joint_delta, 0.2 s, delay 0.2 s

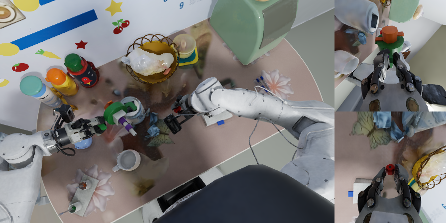R joints -60 -36 50 -117 -59 -48 61, 378 -178 102, 28 31 -91, 94 9 32, 24. L joints 27 -49 -25 -67 -57 11 -71, 455 92 233, -8 -95 -30, 29 -32 90, 8. Camera 213 -20 914, 22 -14 -97, -54 -84 0

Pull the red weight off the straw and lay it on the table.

R649425372609639567731476 L500500500500500500500492
